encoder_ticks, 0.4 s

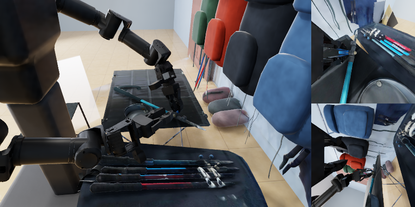R joints 7 -11 11 -88 -176 24 -20, 477 -76 190, 80 61 2, -59 78 -24, 39. L joints -62 27 -90 -44 -22 -24 -26, 570 132 47, 31 -41 -86, -62 60 -51, 18. Camera 384 -659 627, 7 83 -56, 100 -8 0
2127,1920,2179,1052,44,2316,1815,39,1344,2356,1028,1546,1793,1772,1749,18

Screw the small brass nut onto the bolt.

2127,1920,2179,1052,44,2316,1815,40,1350,2329,1023,1607,1793,1749,1762,0
